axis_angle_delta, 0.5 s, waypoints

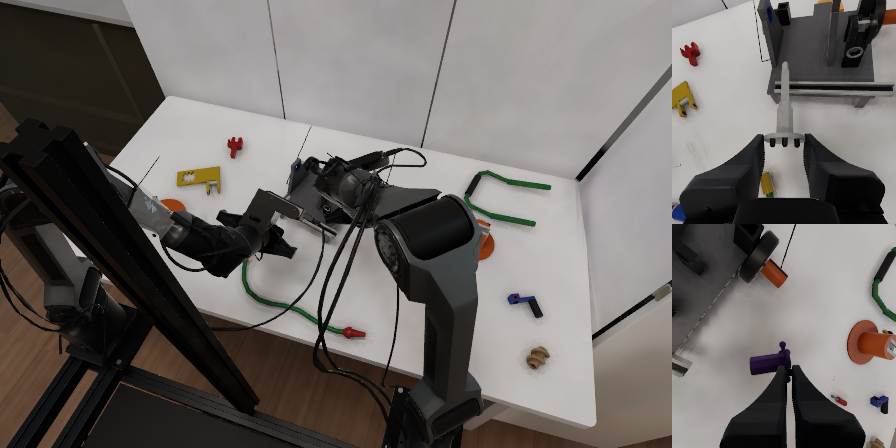R 343 -131 104, 37 -28 -88, 31 -86 41, 6. L 264 79 98, 70 6 -71, -14 -96 -22, 35. Camera -159 -195 799, 55 16 -82, 29 -96 0

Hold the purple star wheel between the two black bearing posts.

right position: 0.4 -0.5 0.1; rotation: 0.40 0.65 0.65 19.1; gripper: 0.0
left position: -0.8 -6.7 -1.3; rotation: -0.28 -0.04 -0.96 9.0; gripper: 0.0
